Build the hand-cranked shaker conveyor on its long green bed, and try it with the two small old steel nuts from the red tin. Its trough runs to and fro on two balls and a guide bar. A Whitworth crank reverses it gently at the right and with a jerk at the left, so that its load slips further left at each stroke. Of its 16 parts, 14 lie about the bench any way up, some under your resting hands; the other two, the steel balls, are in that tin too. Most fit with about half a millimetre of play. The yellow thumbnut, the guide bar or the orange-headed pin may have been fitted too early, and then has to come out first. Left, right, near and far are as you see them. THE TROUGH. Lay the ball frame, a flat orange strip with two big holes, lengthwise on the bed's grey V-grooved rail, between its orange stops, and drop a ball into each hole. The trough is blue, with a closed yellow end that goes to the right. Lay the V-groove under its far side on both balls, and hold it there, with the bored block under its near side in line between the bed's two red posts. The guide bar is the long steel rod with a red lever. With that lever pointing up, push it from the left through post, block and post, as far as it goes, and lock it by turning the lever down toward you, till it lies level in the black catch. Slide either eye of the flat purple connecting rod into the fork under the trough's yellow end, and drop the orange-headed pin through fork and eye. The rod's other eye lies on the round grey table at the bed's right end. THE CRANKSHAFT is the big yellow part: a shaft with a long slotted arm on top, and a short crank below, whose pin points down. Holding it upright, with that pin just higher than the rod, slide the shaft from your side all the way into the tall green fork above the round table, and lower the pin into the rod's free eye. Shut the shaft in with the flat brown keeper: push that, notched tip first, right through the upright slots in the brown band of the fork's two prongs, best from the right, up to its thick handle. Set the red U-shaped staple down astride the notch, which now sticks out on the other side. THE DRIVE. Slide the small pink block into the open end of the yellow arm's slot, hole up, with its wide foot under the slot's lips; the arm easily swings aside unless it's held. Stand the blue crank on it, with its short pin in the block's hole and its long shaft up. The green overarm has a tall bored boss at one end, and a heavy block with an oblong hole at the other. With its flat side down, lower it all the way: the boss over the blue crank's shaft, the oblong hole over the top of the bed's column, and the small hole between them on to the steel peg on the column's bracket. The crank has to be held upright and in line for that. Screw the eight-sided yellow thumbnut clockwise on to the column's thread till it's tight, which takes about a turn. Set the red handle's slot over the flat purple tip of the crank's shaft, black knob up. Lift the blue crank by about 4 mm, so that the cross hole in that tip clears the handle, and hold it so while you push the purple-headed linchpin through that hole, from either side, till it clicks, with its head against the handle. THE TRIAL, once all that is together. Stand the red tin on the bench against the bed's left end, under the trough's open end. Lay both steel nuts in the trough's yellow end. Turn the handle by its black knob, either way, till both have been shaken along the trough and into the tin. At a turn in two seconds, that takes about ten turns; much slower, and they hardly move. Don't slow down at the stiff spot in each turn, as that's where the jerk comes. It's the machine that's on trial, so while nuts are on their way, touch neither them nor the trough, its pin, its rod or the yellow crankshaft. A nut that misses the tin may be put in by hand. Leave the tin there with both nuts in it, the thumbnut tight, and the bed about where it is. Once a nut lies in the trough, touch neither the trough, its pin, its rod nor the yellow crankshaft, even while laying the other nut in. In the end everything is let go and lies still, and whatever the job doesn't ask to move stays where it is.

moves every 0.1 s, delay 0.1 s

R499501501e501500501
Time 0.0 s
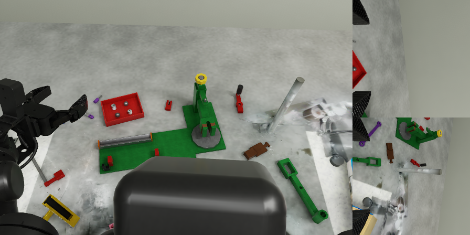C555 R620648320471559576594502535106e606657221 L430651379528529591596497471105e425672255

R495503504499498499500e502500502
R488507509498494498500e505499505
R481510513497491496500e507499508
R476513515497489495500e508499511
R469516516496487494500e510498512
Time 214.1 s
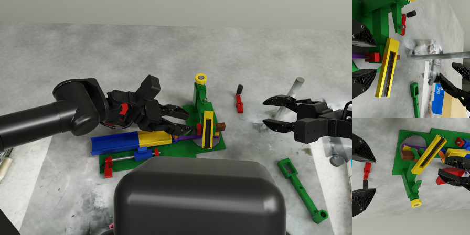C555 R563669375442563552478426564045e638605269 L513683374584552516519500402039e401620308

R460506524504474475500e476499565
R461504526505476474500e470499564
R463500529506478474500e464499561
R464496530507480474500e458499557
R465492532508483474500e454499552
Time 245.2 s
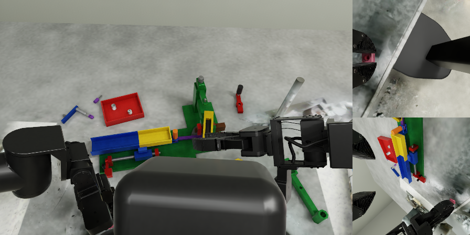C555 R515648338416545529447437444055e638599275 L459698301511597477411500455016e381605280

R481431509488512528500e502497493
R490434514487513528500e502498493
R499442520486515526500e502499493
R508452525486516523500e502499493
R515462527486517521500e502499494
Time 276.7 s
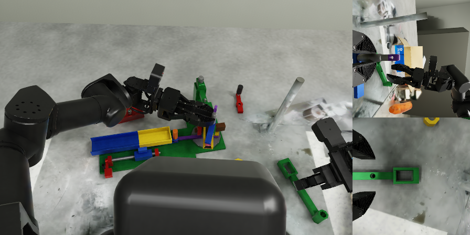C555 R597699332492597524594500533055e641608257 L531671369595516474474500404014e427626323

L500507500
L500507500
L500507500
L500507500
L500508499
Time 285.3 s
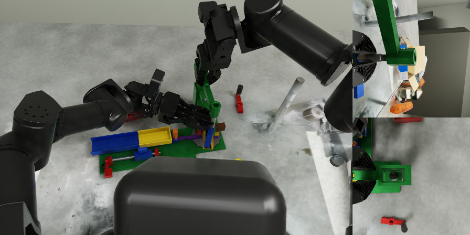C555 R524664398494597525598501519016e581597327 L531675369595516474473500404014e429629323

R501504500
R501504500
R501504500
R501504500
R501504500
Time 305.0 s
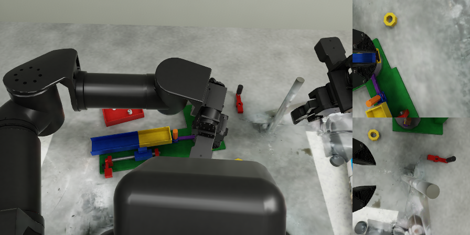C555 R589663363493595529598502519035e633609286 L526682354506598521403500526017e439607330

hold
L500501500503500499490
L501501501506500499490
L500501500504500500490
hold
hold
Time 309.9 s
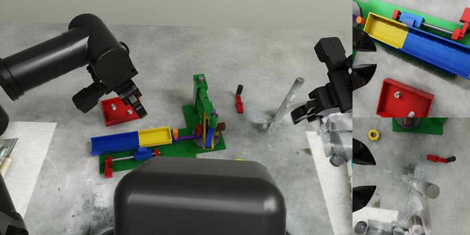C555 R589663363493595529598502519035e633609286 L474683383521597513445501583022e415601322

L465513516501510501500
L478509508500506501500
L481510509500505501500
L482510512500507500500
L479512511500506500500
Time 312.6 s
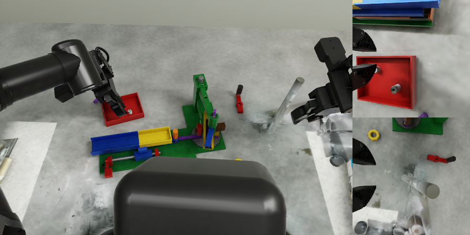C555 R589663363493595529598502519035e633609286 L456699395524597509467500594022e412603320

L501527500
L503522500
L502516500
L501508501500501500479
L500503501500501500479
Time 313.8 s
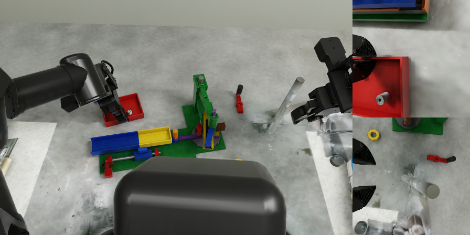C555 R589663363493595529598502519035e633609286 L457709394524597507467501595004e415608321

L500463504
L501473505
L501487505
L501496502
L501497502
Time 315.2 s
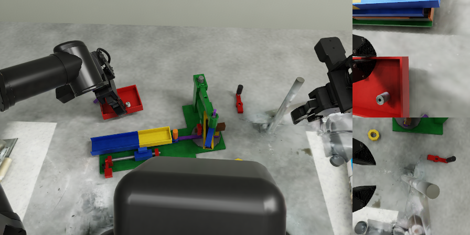C555 R589663363493595529598502519035e633609286 L456699395524597508467500595004e411603319

L445493488502501507497e473487479
L423492477502501509497e462484467
L418493462500502508497e456484456
L422498448499502506497e455488446
L437504436498503503497e457495439
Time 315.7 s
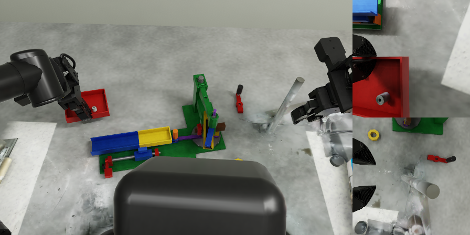C555 R589663363493595529598502519035e633609286 L421695382512599510471494596004e394598302

L459511429497503499497e463504435
L483516429497504495497e471513437
L505517436498505492497e479519443
L519515448499506491497e487522453
L524511463499505492497e493520466
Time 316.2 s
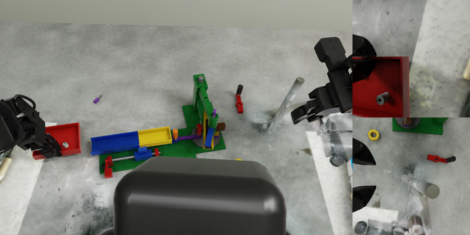C555 R589663363493595529598502519035e633609286 L411701352519598506478499597004e380601276

L518506479500503495497e497513481
L508503491e499505492
L502502496
L500501498
hold
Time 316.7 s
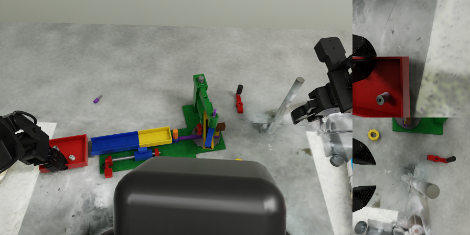C555 R589663363493595529598502519035e633609286 L416703344526597505481500598004e378606268

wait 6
L502503501
L503506501
L502505500
L501506499
L502507501
L502506500
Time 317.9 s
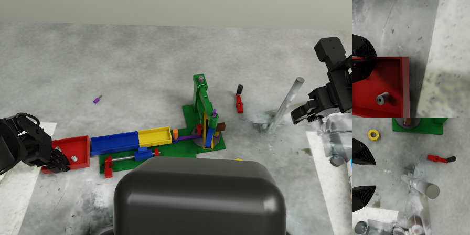C555 R589663363493595529598502519035e633609286 L418705345526597505481500598004e378605269

L502506500
L503507501
L502506500
L502506500
L503506501
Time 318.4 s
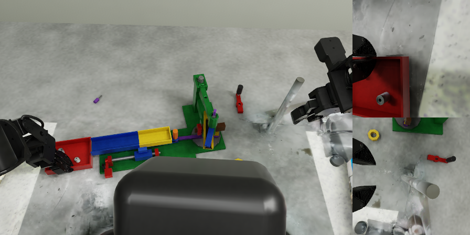C555 R589663363493595529598502519035e633609286 L419708345526597505481500598004e379604273

L503505500
L504503500
L505502501
L505501501
L506501501
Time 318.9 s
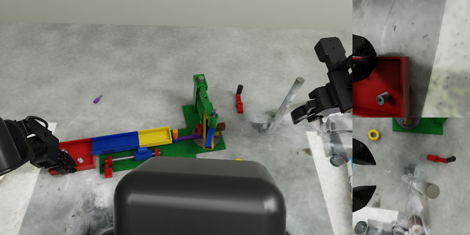C555 R589663363493595529598502519035e633609286 L421709345526597505481500598004e379604275

L507500502
L506500502
L506501501
L506503501
L505502501
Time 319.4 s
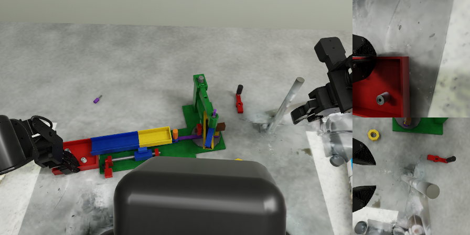C555 R589663363493595529598502519035e633609286 L424710346525597505481500598004e380603277

hold
L500500500
hold
hold
hold
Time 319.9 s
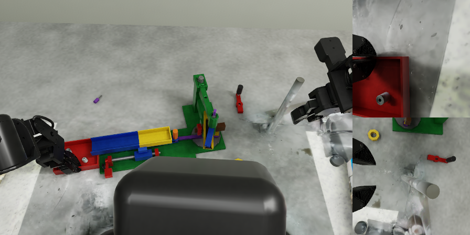C555 R589663363493595529598502519035e633609286 L424710346525597505481500598004e380603278

L500500500500500500521
L500500500500500500521
L500500500500500500517
L500501499500500500507
hold
hold
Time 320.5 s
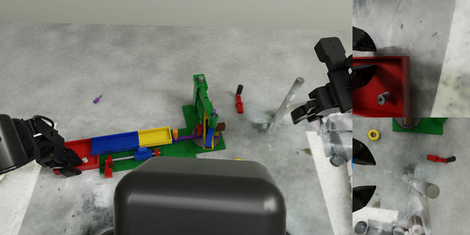C555 R589663363493595529598502519035e633609286 L424710346525597505481500598023e380603278

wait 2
L498493499
L496486499
L495477501
L496471502
L498468503
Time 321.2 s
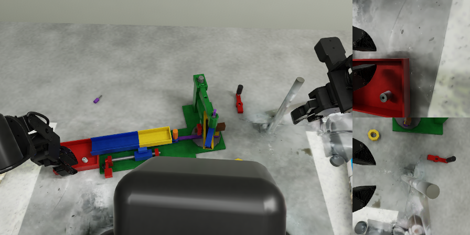C555 R589663363493595529598502519035e633609286 L423704345525597504481501598023e379603274

L500467503
L500480503
L501492503
hold
hold
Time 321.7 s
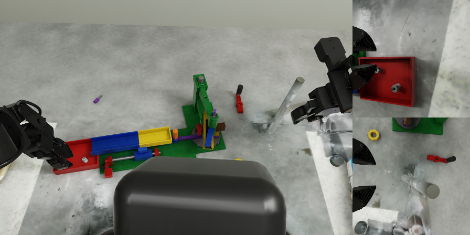C555 R589663363493595529598502519035e633609286 L422694345525597505481500598023e378605269

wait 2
R499504499e500500500
R497516498500501497500e500500499
R495531495499501494500e501501498
R490542492500500493500e501501497
R486549489502499494500e502501495
R479552484504496495500e503501493
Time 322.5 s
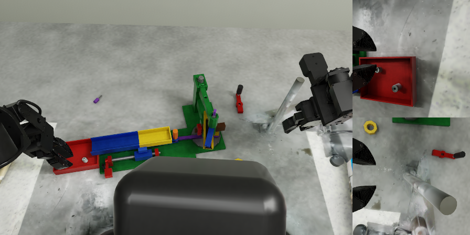C555 R586676363501595531598494517035e634609285 L422694345525597505481500598023e378605269

R472550480506493498500e503501493
R463545475507491502500e504502492
R458537471507490505500e504502492
R453527467506489508500e503502493
R455517467505489509500e503501493
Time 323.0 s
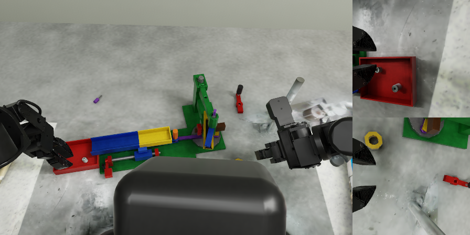C555 R569698354494590543596493528035e635610281 L422694345525597505481500598023e378605269

R462509472503491508500e502501495
R476504481501495505500e501501497
R491501492501498502500e501500499
R498500498
hold
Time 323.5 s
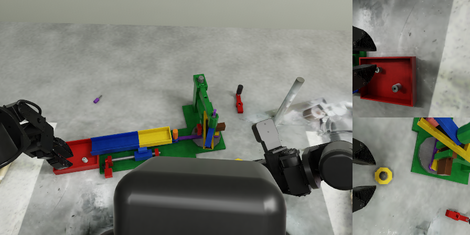C555 R556702345482587546593500538035e636611279 L422694345525597505481500598023e378605269

hold
hold
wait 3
R498503505500500500519
R496507509500500500519
R496510511500500500514
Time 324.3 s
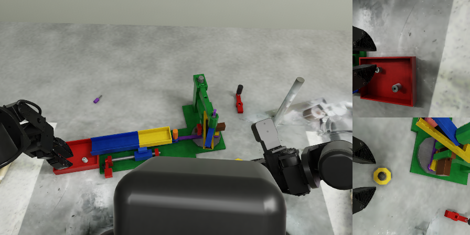C555 R555702347481586547592500538048e635611281 L422694345525597505481500598023e378605269

R497510508499500500505
R498511507
R498512508
R497514508
R498511506
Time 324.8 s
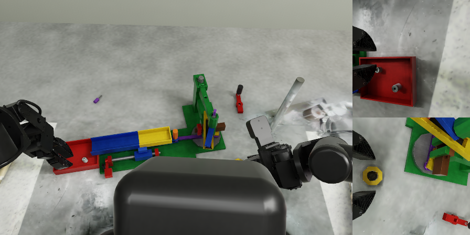C555 R553707351481587546592500538052e633613286 L422694345525597505481500598023e378605269

R498512505
R498513506
R499509503500500500471
R501504500500500500471
R501502499499500500477
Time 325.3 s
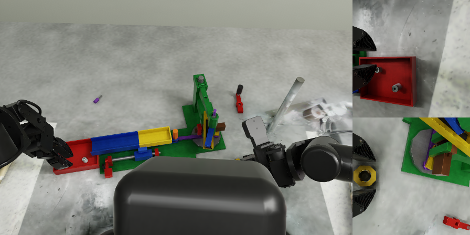C555 R552710354481586546592500538041e631615288 L422694345525597505481500598023e378605269

R501502499499500500489
R501502499499500500489
R501502499499500499489
R501493499
R501483499
R500467502
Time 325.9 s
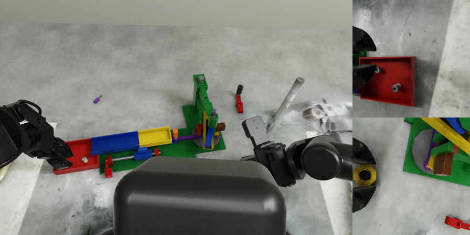C555 R553709353481587545592500538036e631614288 L422694345525597505481500598023e378605269

R499458504
R499452505
R500450504
R500449504
R499449504
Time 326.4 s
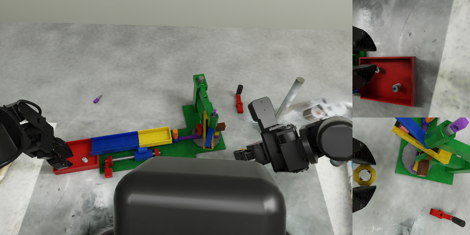C555 R553689352481588544592501538036e633607286 L422694345525597505481500598023e378605269

R499449505
R500449505
R500448505
R501448505
R501452506
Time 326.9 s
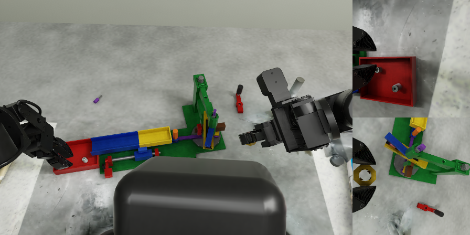C555 R552665352481588544592501539036e634599284 L422694345525597505481500598023e378605269

R500455505
R500473504
R500489504
hold
hold
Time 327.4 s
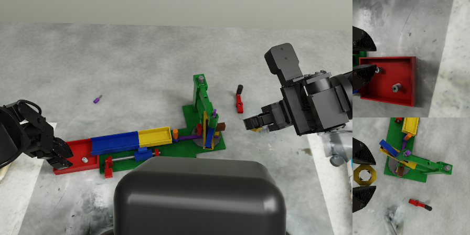C555 R553651353481587545592500538036e633594285 L422694345525597505481500598023e378605269

R499499504e499500501
R495499513502499501490e496499507
R490499525502497502490e492498514
R485501535502496503490e486497523
R481502544502495502490e481497529
R478505548502494502490e476497534
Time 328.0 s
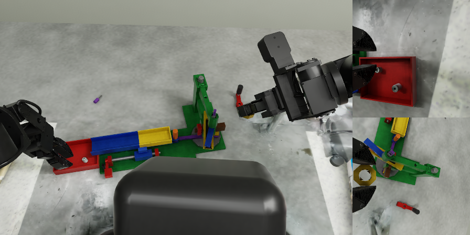C555 R548651365476585547590501543036e629593292 L422694345525597505481500598023e378605269

R475506552502494502490e471498536
R474510552501493501490e466499537
R472512550500492500490e461499537
R473515547499493499490e458500535
R474516542498494498490e456501532
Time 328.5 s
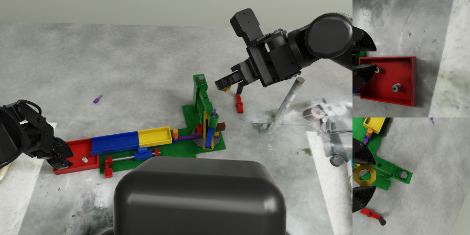C555 R535654391468583546583501555036e614592310 L422694345525597505481500598023e378605269

R476518536497494497490e455502528
R478518530497495497490e457502523
R482517524497496497490e460503518
R485516517497497497490e465504514
R488513512497498498490e470503510
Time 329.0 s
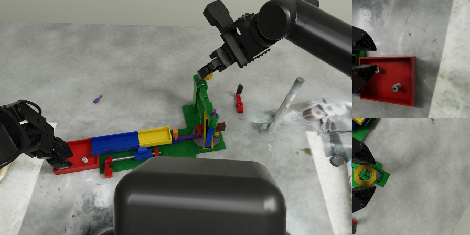C555 R524662407468586539577500564036e593592323 L422694345525597505481500598023e378605269

R491510508497498498490e477503507
R496507505e486502504
R497503501e495501501
hold
hold
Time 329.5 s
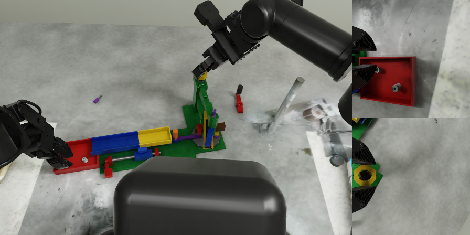C555 R521665410469588536575500566036e585593326 L422694345525597505481500598023e378605269

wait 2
R500502500
R500504500
R500505500
R500505500
R500504500
R501504500
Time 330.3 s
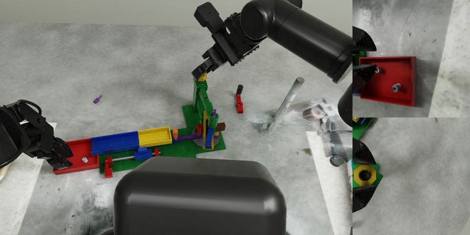C555 R521667410469588536576500565036e585594326 L422694345525597505481500598023e378605269

R501503500
R500503500
R500504500
R500504500
R500504500
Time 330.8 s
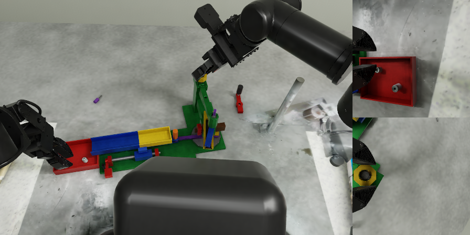C555 R521668410469588536576500565036e585595326 L422694345525597505481500598023e378605269

R500503500
R500502500
R500502500
R500503500
R500503500
R500504500
R500504500
R500504500
R500504500
R500504500
R500504500
R500504500
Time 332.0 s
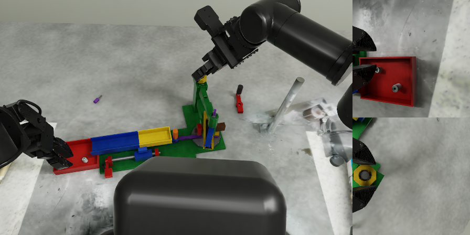C555 R521669410469588536576500565036e585596326 L422694345525597505481500598023e378605269

R500504500
R500500500
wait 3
R500501500500508500490
R501501501500515500490
R501501501500517501490
R501501501500518501490
R501501501500518500490
R501501501500517500490
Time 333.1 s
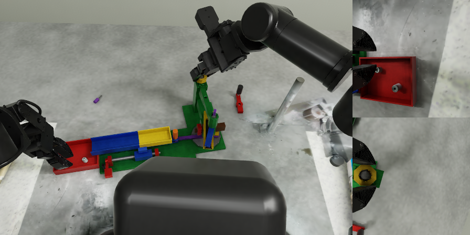C555 R521669410481588544592500539036e585601326 L422694345525597505481500598023e378605269

R501501501500517500490
R501501500500518500490
R501501500500518500490
R501501501500517500490
R501501501501517500490
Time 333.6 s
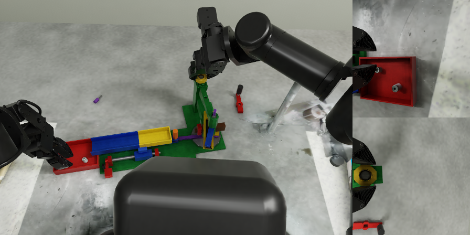C555 R522670410495588547599500511036e585606326 L422694345525597505481500598023e378605269

R501501500501518500490
R501501500500518501490
R501501500500518501490
R501501500500518500490
R501501500500518500490e487494503
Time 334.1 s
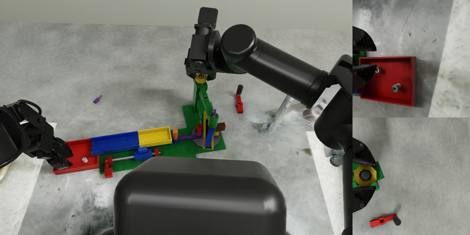C555 R523670410510588547598500479036e581610326 L422694345525597505481500598023e378605269

R500501501500510500490e493491502
hold
hold
hold
hold
R500500501500500500515
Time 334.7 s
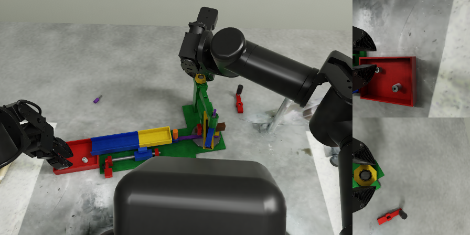C555 R523670410516588545594500467036e578609327 L422694345525597505481500598023e378605269

R500500501500500500515
R500500500500500500512
R500500500500500500505
hold
hold
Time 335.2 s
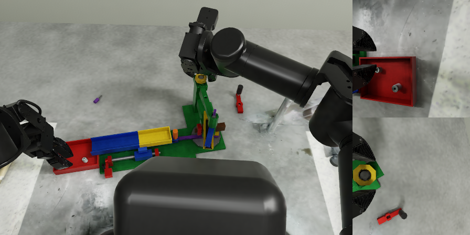C555 R523670411516588545594499467049e579609327 L422694345525597505481500598023e378605269

hold
R499499500500492500500
R498499499500484500500
R502498501500481500500
R502499501501481500500
R504499502501482499500e511484498
R503499501500481499500e508484499
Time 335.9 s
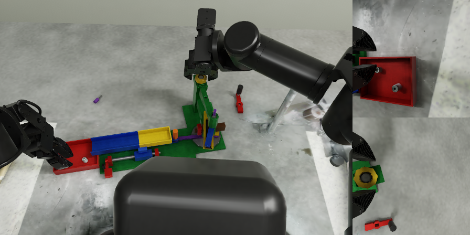C555 R521670410501588548600501497049e583605326 L422694345525597505481500598023e378605269

R504497502500481499500
R504498502501482499500
R504498502501482499500
R503498501500482500500
R504498502500482500500
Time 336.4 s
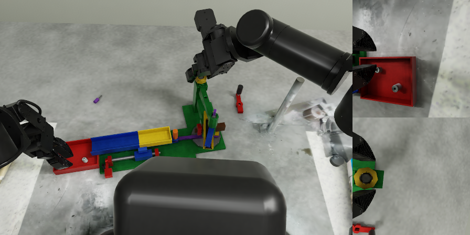C555 R520670410484588545595500532049e586599326 L422694345525597505481500598023e378605269

R504498502500482499500
R503498501500482499500
R501498501501482499500
R501499501501482499500
R501500499500481500500
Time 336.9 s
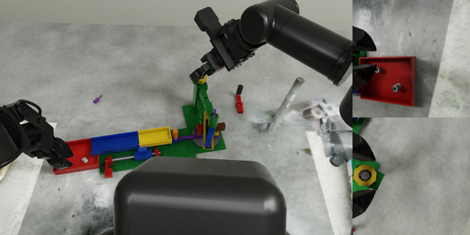C555 R521670410469588536576500565049e585594326 L422694345525597505481500598023e378605269

R500499500500481500500
R501500500500481499500
R501500500501481499500
R502500501501481499500
R503500501500481499500
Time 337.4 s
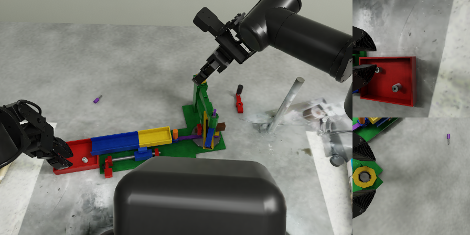C555 R520670409458588524551500586049e585591325 L422694345525597505481500598023e378605269

R503500501500482499500
R503500502501490500475
R503501502501498500475
R501500501500500500480
R500501500500500500489
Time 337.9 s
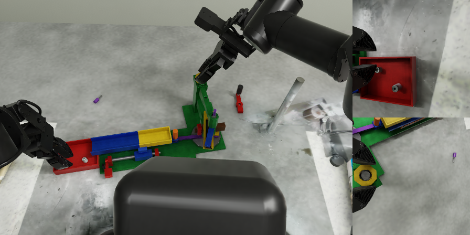C555 R521670409455588516533500594036e583591326 L422694345525597505481500598023e378605269

R501501500500500500489
R501501500500500500489
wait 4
R500501501500508500490
R501501501500517500490
R501501501501519499490
R501501501501519499490
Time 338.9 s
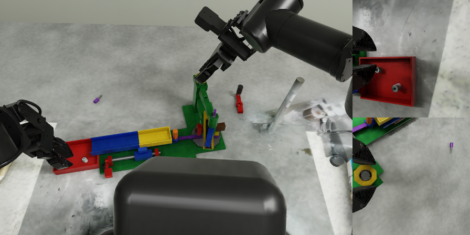C555 R521670409457588523547500588036e584591325 L422694345525597505481500598023e378605269

R501501501500519499490
R501501501500519500490
R501501501500519500490
R501501501500519500490
R501501501500519500490
